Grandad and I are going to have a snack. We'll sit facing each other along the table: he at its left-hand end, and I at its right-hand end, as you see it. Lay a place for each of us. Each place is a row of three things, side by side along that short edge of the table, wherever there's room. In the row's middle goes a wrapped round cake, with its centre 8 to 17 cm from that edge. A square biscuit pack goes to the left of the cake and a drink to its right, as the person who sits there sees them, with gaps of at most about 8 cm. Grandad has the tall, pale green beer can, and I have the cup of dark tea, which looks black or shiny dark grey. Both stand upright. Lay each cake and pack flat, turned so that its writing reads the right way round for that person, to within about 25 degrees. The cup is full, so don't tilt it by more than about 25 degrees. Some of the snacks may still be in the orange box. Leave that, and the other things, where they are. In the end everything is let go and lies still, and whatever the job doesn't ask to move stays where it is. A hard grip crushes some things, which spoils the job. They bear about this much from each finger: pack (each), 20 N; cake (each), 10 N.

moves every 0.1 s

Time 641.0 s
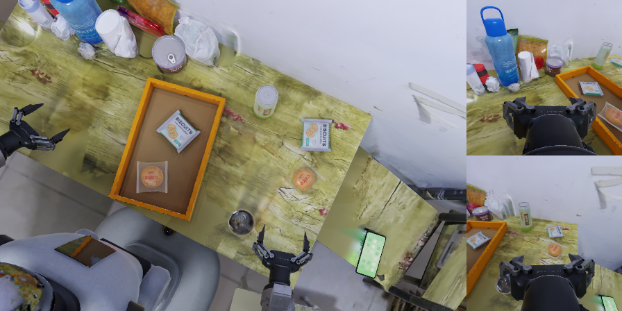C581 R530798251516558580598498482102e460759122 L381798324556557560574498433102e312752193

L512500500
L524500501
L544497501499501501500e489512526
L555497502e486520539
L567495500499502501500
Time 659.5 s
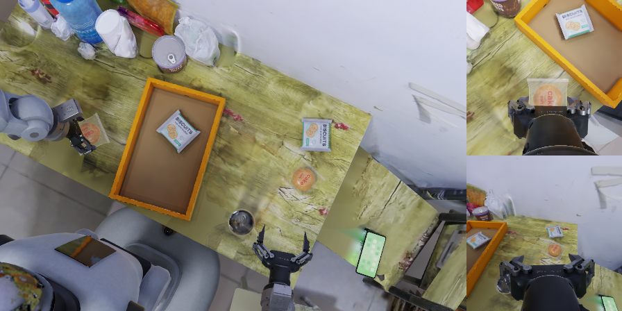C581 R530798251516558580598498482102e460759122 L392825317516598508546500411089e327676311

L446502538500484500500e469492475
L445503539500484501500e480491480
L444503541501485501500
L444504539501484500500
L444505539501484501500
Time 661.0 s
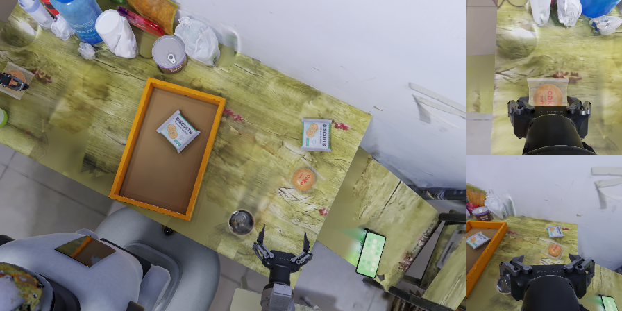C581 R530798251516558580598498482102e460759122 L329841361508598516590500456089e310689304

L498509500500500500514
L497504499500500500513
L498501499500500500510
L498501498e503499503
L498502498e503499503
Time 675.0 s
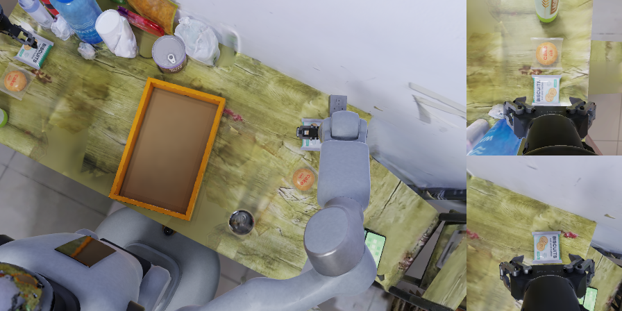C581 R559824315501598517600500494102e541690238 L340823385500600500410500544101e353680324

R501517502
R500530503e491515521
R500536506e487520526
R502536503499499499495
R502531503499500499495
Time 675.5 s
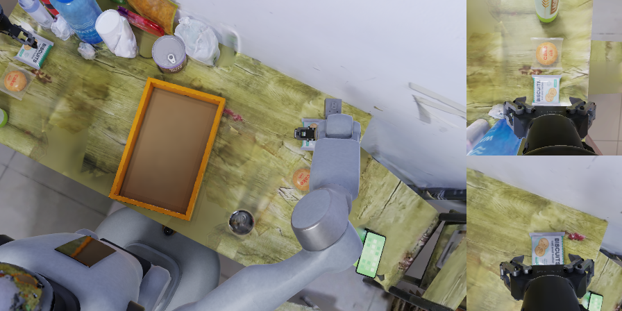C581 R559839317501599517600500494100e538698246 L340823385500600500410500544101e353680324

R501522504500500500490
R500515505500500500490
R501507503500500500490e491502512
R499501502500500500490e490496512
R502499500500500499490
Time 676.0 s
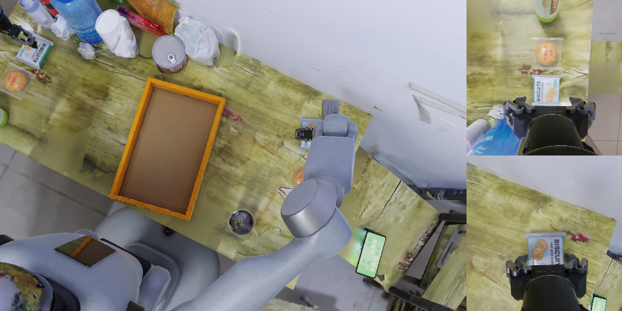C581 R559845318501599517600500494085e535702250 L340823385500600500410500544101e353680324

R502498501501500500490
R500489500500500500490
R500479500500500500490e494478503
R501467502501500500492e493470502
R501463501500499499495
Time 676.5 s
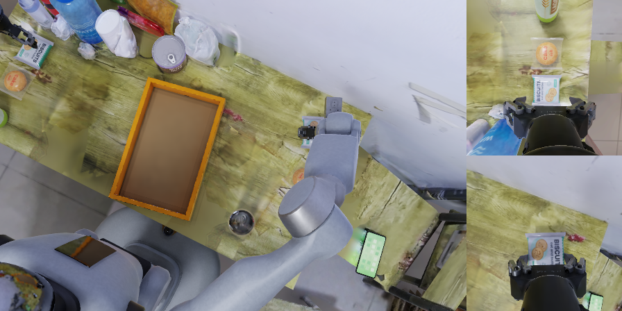C581 R559836318501599517600500494080e533696251 L340823385500600500410500544101e353680324

R500476501500500500495
R499491501500500500505
R499500498
hold
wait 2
R500499497500495500500
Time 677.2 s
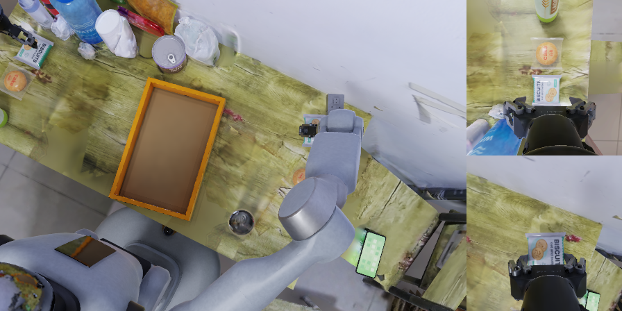C581 R559832318501599517600500495080e533691250 L340823385500600500410500544101e353680324

R500498494500491500500
R500497490500484500500
R500496487500479500500
R501496483500477500500
R501496482500476500500
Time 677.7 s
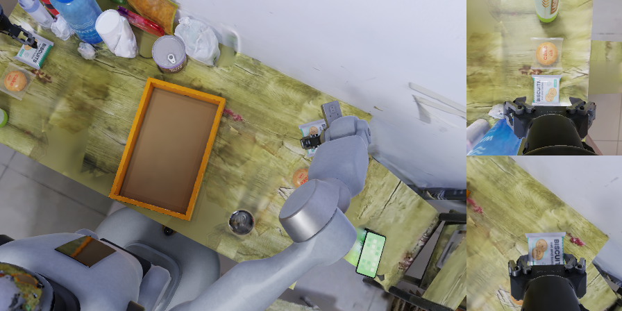C581 R559830312495599516595500530080e533688249 L340823385500600500410500544101e353680324

R501496482500475500500
R501496482500474501500
R501496482500474501500
R502495483500475500500
R502495484500475499500
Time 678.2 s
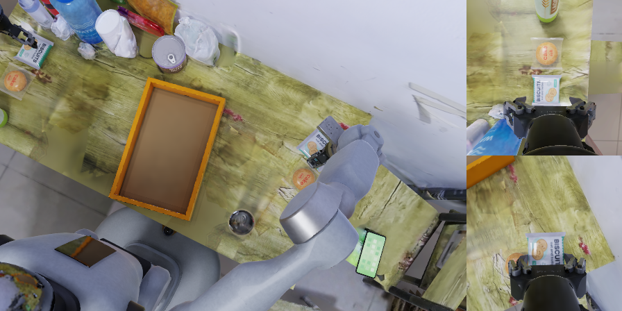C581 R559828303488598512571500571080e533686248 L340823385500600500410500544101e353680324

R500495483500475500500
R498496482500474500500e504496494
R499496482500474500500e504496493
R496496484500475501500
R497497483500475500500
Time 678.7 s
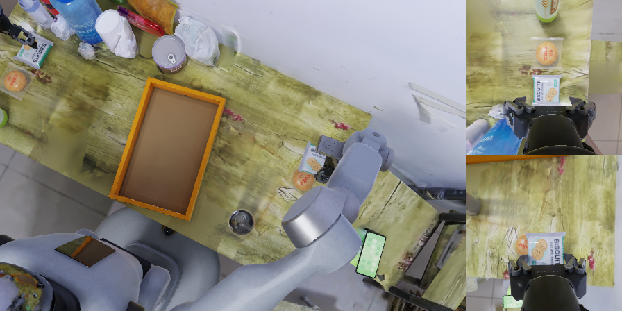C581 R558827294484599505530500595080e533684246 L340823385500600500410500544101e353680324

R496497482500474500500
R494497481500474501500
R493498481500475500500e506494489
R492499481500475500500e510494484
R486499483501475502500
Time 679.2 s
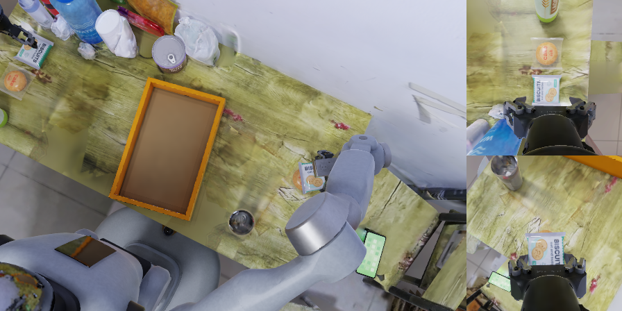C581 R556826283484599497482500598080e534680243 L340823385500600500410500544101e353680324

R485499482500474501500
R483500480499474501500
R480501479499474501500e510495482
R475504477500475501500e512495479
R469505479501476502500
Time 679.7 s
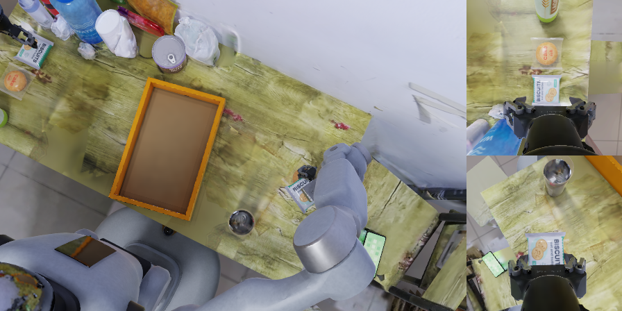C581 R549827273488599489439501579080e537677237 L340823385500600500410500544101e353680324

R465506476500474502500
R465507475500474502500
R467511477500478502500
R470515480499481501500
R479527486499487501500
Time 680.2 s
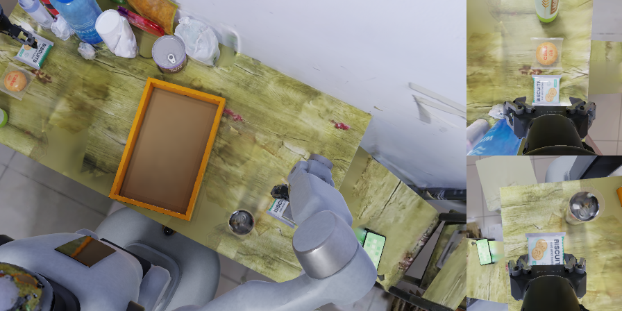C581 R535833263493599485413501549080e537676237 L340823385500600500410500544101e353680324

R485538490499492501500
R494533494499497501500
R498522498
R501510502501500500523
R500504501500500500523
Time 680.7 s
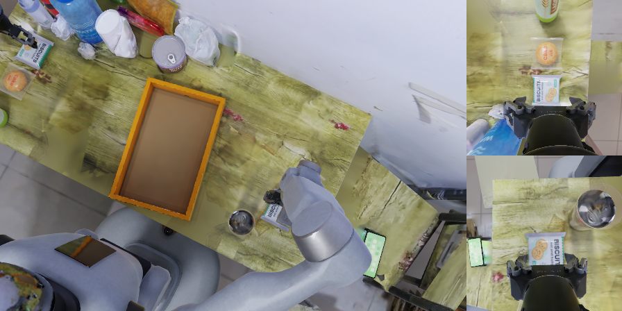C581 R533844261492598484411500545091e538685241 L340823385500600500410500544101e353680324

R499501501500500500517
R500500500500500500505
hold
Re497499504
Re497499504
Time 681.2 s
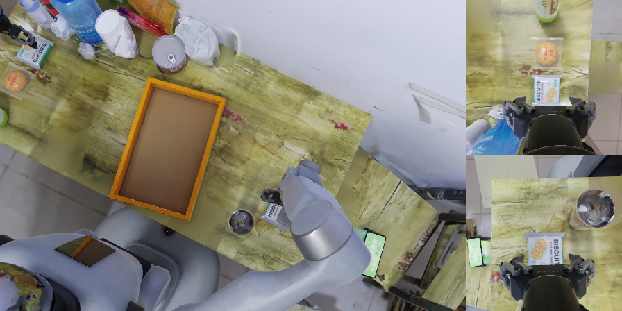C581 R533844261492598484410500545102e537685241 L340823385500600500410500544101e353680324

hold
hold
hold
R500490500
R500480500
R500465501
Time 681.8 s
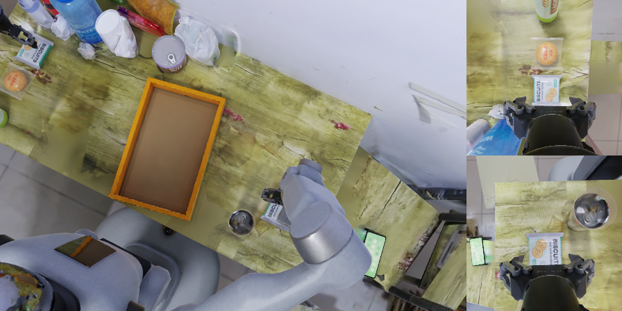C581 R533838261492598484410500545102e536681240 L340823385500600500410500544101e353680324

R501455501
R508457511500503500500
R514463519500506500500
R527479533501511499500
R535491545501514498500e492508519
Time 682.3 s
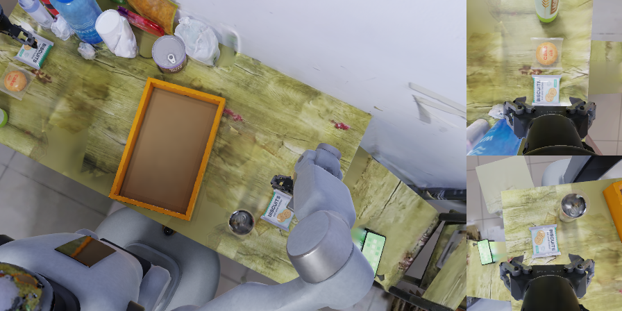C581 R539822270489598485417499555102e533671237 L340823385500600500410500544101e353680324

R536502545500514498500e494519526
R534506542500513498500
R527508531501510499500
R520506524501506499500
R510504512
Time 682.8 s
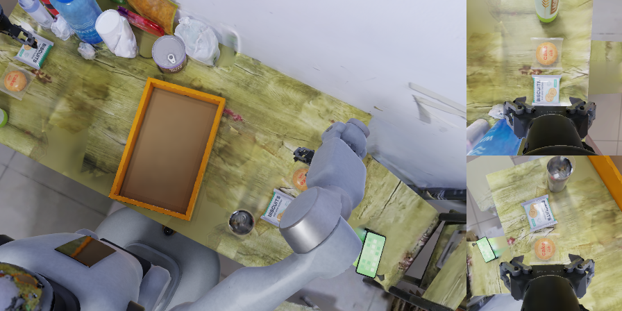C581 R551824285488599488428500569102e532679245 L340823385500600500410500544101e353680324

R503502505
R500501500
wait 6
R499509498
R498517497
R497529495
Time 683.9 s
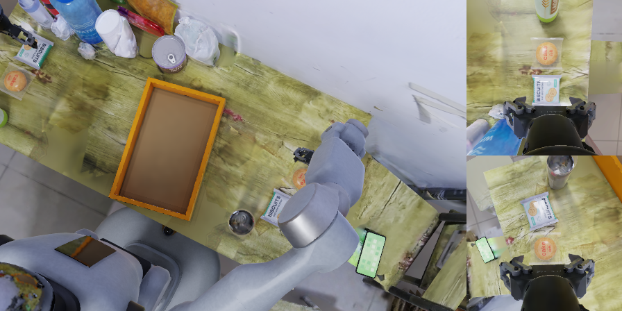C581 R551829285488599488428500570102e532683247 L340823385500600500410500544101e353680324

R496535495
R496534494
R496529496
R498520499501499499495
R498515499501499499495
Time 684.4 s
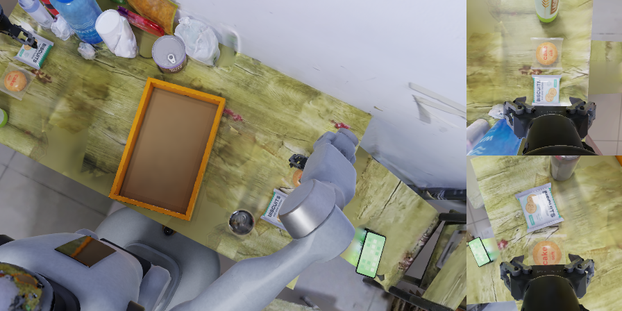C581 R550843283489599488428500569100e533692250 L340823385500600500410500544101e353680324

R497507500500500500495
R498503500500500501495
R500500502500500500495
R500500501500500500495
R500500500500500500495
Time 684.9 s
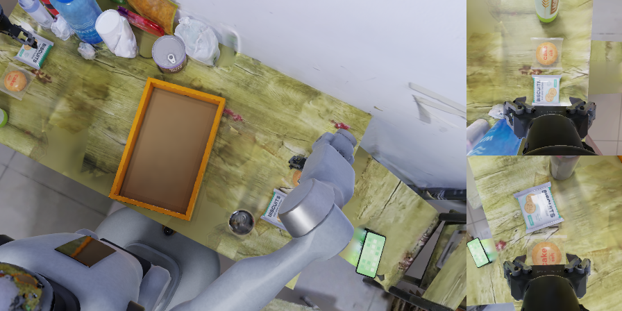C581 R549844283489599488428500569092e533694250 L340823385500600500410500544101e353680324

R500500501500500500495
R500500501500500500495
R500500500500500500495
R500500500500500500495
R500500500500500500495
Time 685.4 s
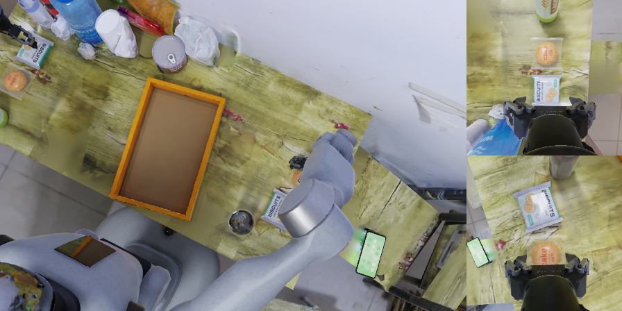C581 R549844283489599488428500569089e533693250 L340823385500600500410500544101e353680324

R500490500500500500508
R500480500
R501468501
R501464500
R501477500e502482489
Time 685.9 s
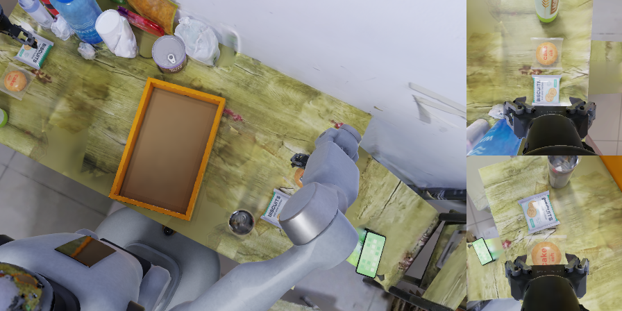C581 R549833283489599488428500569089e533685248 L340823385500600500410500544101e353680324

R500491499e503494493
R498499498
hold
hold
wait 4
R500500500500504500500
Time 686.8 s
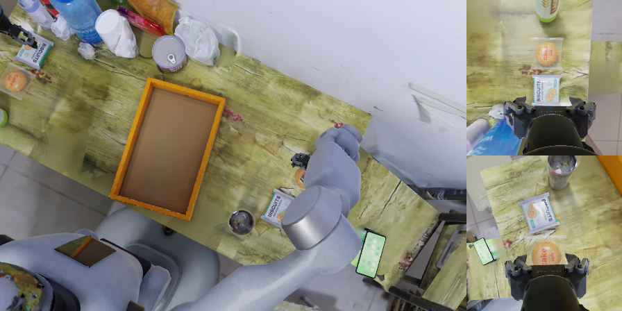C581 R549832283488599488429500570089e533684246 L340823385500600500410500544101e353680324

R500500500500509500500
R501500500500515500500
R501500500500520499500
R502500500500523499500
R500499500500525500500e511501486
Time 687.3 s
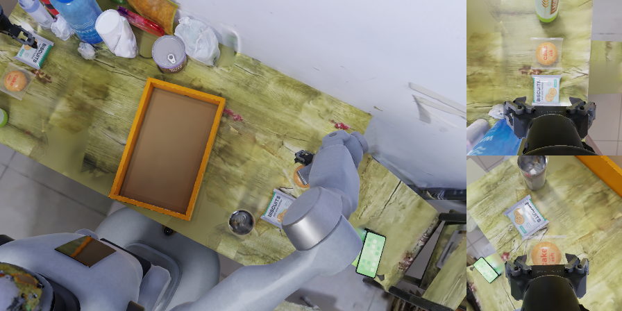C581 R548831284485599493456500590089e534683245 L340823385500600500410500544101e353680324

R501500500500525500500e514502482
R498500502500525500500
R498499502500525500500
R498499501500525500500e509499485
R499500500500526500500e511500483
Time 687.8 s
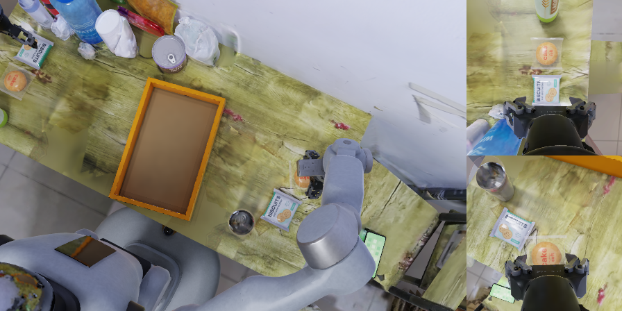C581 R548831284484599500501500600089e539683238 L340823385500600500410500544101e353680324

R497500502500526501500
R498499501500525500500
R498499501500525500500
R497499501500525500500
R498499502500525500500
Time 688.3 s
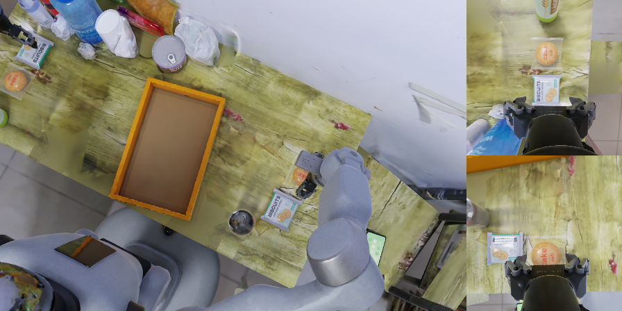C581 R547831285486599507547501588089e542683231 L340823385500600500410500544101e353680324

R498499502501525500500e510502481
R498500501501525500500e511504479
R496500501500525501500
R496499502500525501500
R498499502500525500500
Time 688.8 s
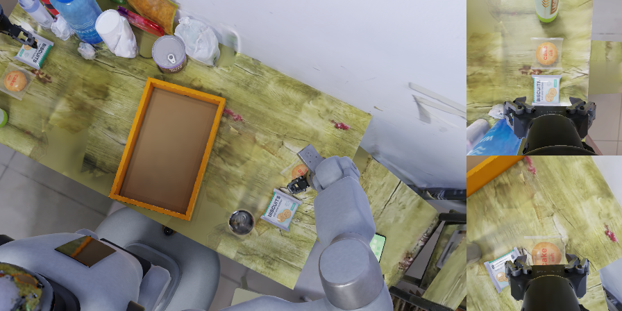C581 R547831286491599513582500557089e546684223 L340823385500600500410500544101e353680324

R498499500500525500500
R497499501500525500500
R497499501500525500500
R496500501500525501500
R496502499500525501500
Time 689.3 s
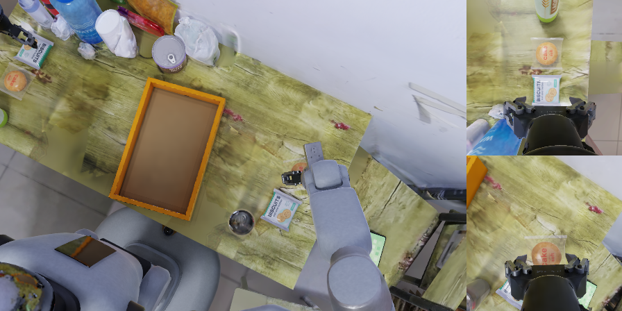C581 R546830287498599517599500513089e549686217 L340823385500600500410500544101e353680324

R497502499500525500500e498496504
R496501499500524500500e495492510
R499500499499523499500
R499500499499524500500
R497506500500520501500
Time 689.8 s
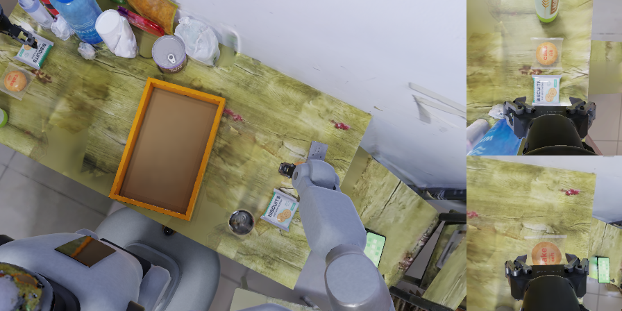C581 R546830288505599516595500469089e548686219 L340823385500600500410500544101e353680324

R497512499500516500500e498505511
R498526497499511500500e498513518
R499536498499505500500
R501533496499503500500
R501522498
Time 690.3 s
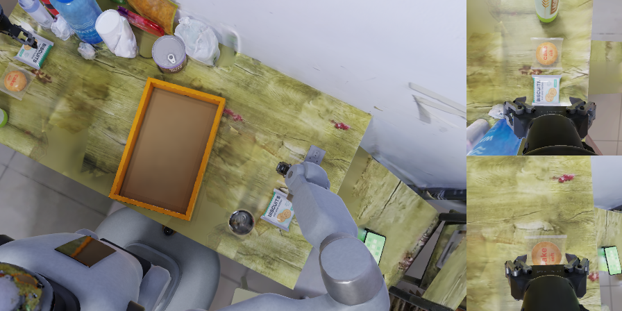C581 R545842288507599515590500456089e548693225 L340823385500600500410500544101e353680324

R501510500499500500514
R501504500499500500514
R500501500500500500510
hold
R500501498
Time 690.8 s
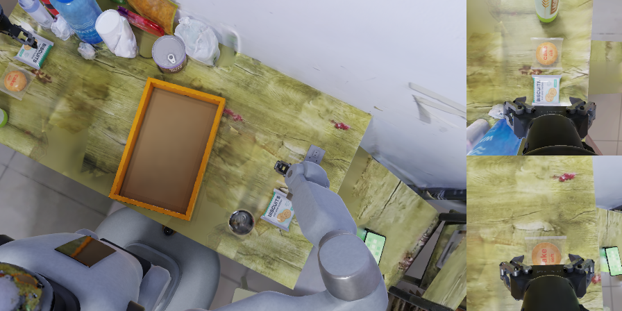C581 R545843288507599515590500456102e548693225 L340823385500600500410500544101e353680324

R500501498
R500501498
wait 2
R500490499
R500479500
R500461501
R498450500502499499500
R488454489506495497500
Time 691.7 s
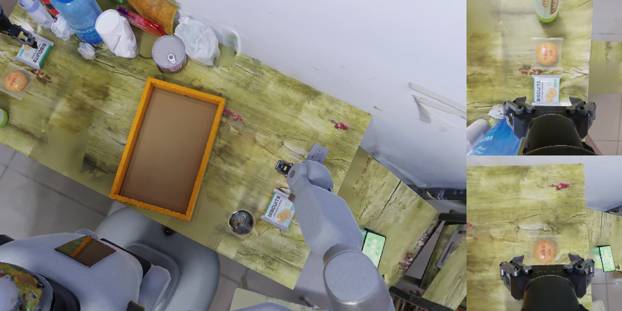C581 R545828286509598517590499457102e549685216 L340823385500600500410500544101e353680324

R478464477509492496500
R462479459512489497500
R455486454515487497500
R448493446515486498500
R449494447516486498500e496521412
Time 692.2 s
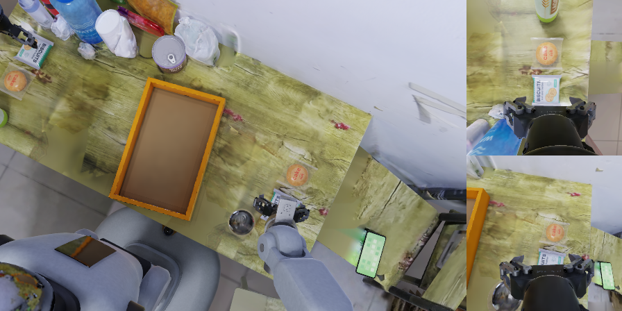C581 R529819267511590543598498480102e551682185 L340823385500600500410500544101e353680324

R449496447516487500500e490508435
R449498449516487502500
R458500450514488501500
R465504450511489500500
R474505461507492501500
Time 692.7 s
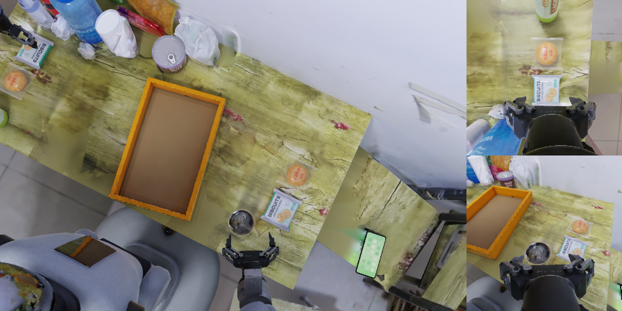C581 R506817245498574568600500504102e549683173 L340823385500600500410500544101e353680324

R483506470505495501500
R494503486503498500500
R500504493
R502500500
R502500500
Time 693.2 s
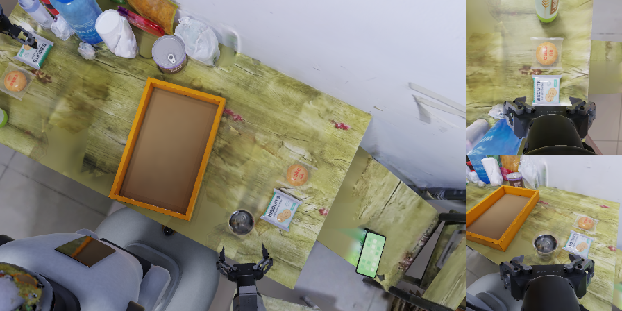C581 R503818239495571570600501507102e549687171 L340823385500600500410500544101e353680324

R502500500
R502500500
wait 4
R500506506
R499512512
R498519521501500500495
R498525526501500500495
R499525528
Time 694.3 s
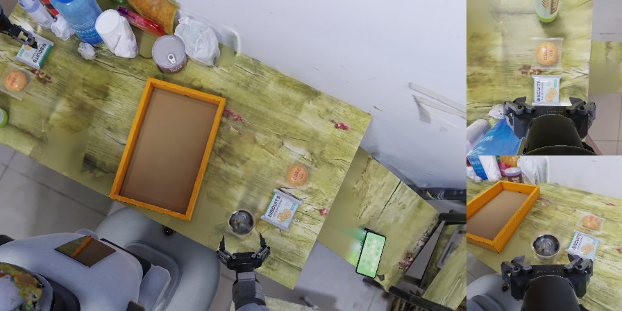C581 R502828247495572569600500507098e548700161 L340823385500600500410500544101e353680324

R500522527
R501516522501501500488
R503511518501501500494
R502505511501501500488
R502500506501501499488
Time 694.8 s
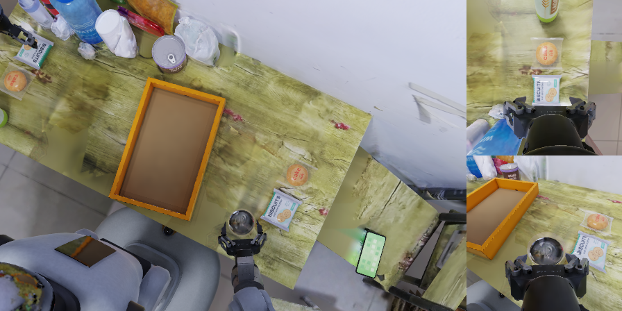C581 R502835254495572570600501506086e544716150 L340823385500600500410500544101e353680324

R501499502501500499488
R500499502501500500488
R499499502500500500488
R500499501500500500488
R500493501500500500489
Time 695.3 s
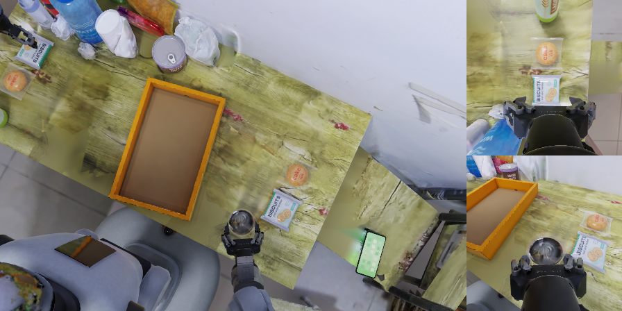C581 R503834254496572570600500506072e544715151 L340823385500600500410500544101e353680324

R500487501500500500494
R498481501500499500494
R497477502501499500494
R497485501501499500504
R497495500
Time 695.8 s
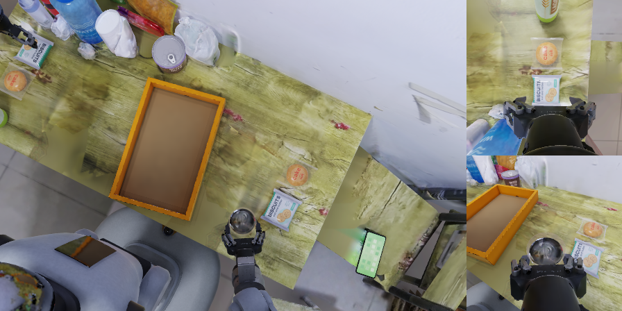C581 R503827255496571570600500507072e547706156 L340823385500600500410500544101e353680324

R498500499
hold
hold
R505496506
R511492513
R521486525
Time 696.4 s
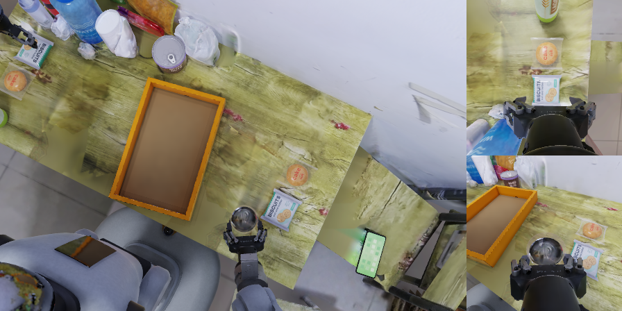C581 R505825258494572569600501507072e547705157 L340823385500600500410500544101e353680324

R527484531
R534482537
R536482540
R538483542
R538484542
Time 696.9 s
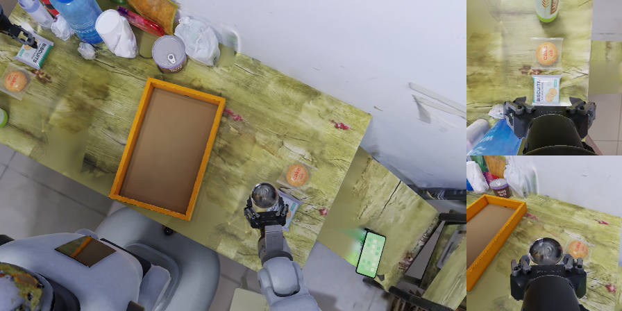C581 R519819274494573569600501508072e546710155 L340823385500600500410500544101e353680324

R539486543
R540487544
R540491545502502500500
R540494545502502500500
R539501543
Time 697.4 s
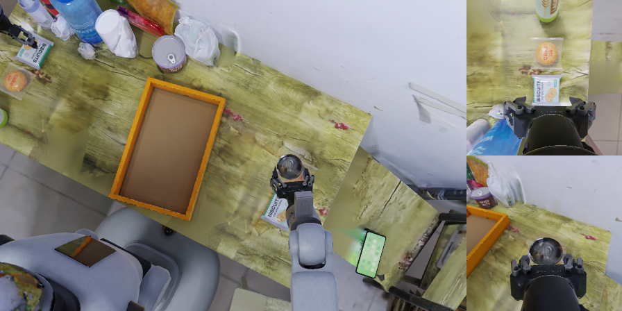C581 R537816294494572569600500508072e540739155 L340823385500600500410500544101e353680324

R538507542
R537513540
R535516539e504522540
R534517536e505516540
R534517535
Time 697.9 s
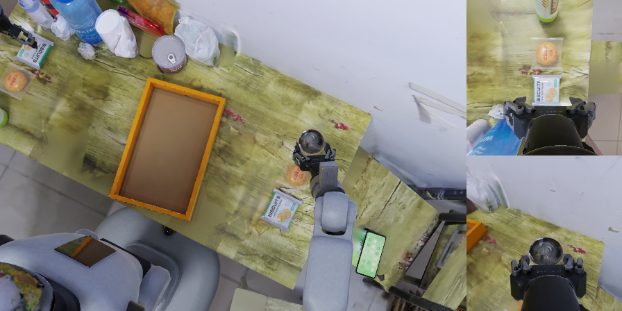C581 R553824312495572569600500507072e541753172 L340823385500600500410500544101e353680324

R525521526
R516524517
R507523506
R503517503
R502508502500500500531e503496503
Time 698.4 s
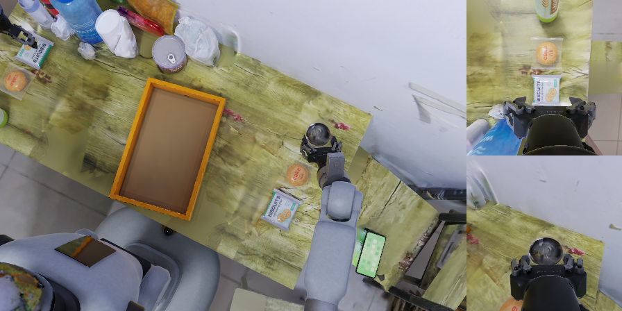C581 R558834318495572570600501507075e540758181 L340823385500600500410500544101e353680324

R501502501500500500531e505493502
R503499500500501499524
R502500499500501500507
hold
hold
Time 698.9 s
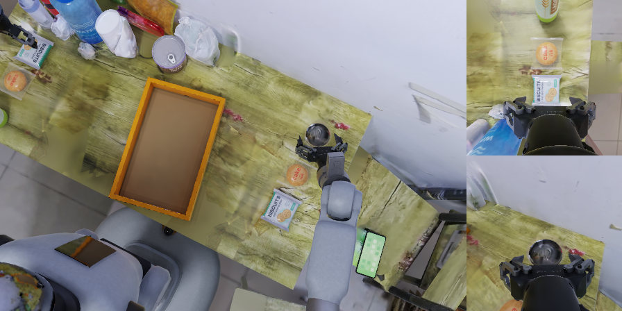C581 R559834318495571570600501506102e541756181 L340823385500600500410500544101e353680324

hold
hold
R501492500
R501482500
R500466502
R500455503
